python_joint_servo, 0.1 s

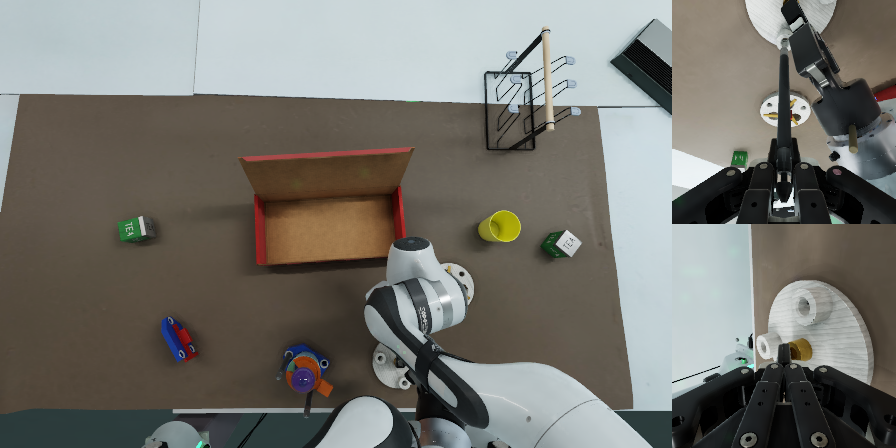R joints 18 16 11 -126 17 93 -72, 247 -167 34, -79 -5 -61, 61 3 -79, 0. L joints -65 6 -8 -115 33 145 123, 288 -209 200, 42 -30 -85, 58 82 0, 13. Camera 458 11 882, 15 -2 -99, 1 -100 2
right.servo_j([0.310, 0.273, 0.184, -2.199, 0.304, 1.631, -1.255])
right.gripper.move(0.000)
left.servo_j([-1.134, 0.113, -0.145, -2.015, 0.574, 2.527, 2.149])
left.gripper.move(0.013)

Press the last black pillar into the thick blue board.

right.servo_j([0.312, 0.286, 0.182, -2.208, 0.299, 1.658, -1.258])
left.servo_j([-1.143, 0.007, -0.175, -1.985, 0.461, 2.387, 2.245])
left.gripper.move(0.000)
